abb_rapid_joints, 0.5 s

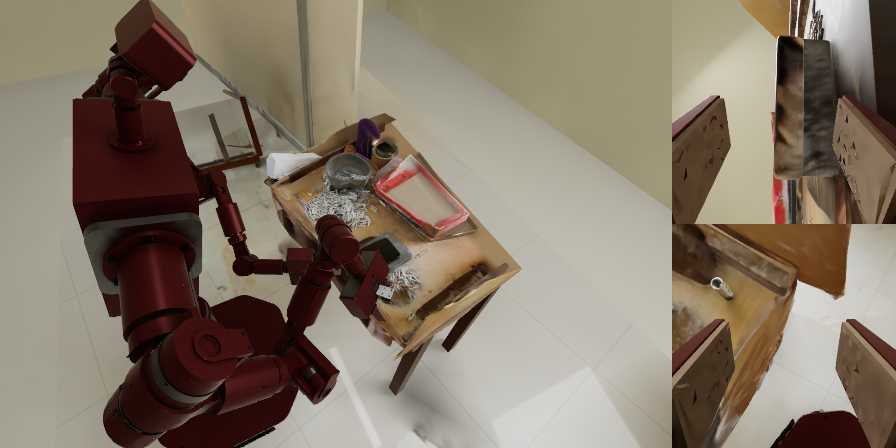R joints 148 -97 -108 -101 -27 127 50, 401 -289 132, 32 -39 -86, -77 -64 0, 42. L joints 45 102 24 -47 67 71 -40, 371 -83 40, 89 -45 1, 0 -1 -100, 42. Camera 135 -580 934, 27 57 -78, 90 -43 0
T_ROB_R: MoveAbsJ [147.8,-96.6,-108.4,-101.4,-26.9,127.3,49.9], vmax, fine, tool0;
T_ROB_R: g_MoveTo 42.1;
T_ROB_L: MoveAbsJ [45.4,102.4,24.2,-47.4,67.1,70.7,-40.0], vmax, fine, tool0;
T_ROB_L: g_MoveTo 41.8;

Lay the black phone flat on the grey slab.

T_ROB_R: g_MoveTo 42.2;
T_ROB_L: MoveAbsJ [47.4,99.7,24.3,-52.4,68.7,73.6,-37.4], vmax, fine, tool0;
T_ROB_L: g_MoveTo 49.2;
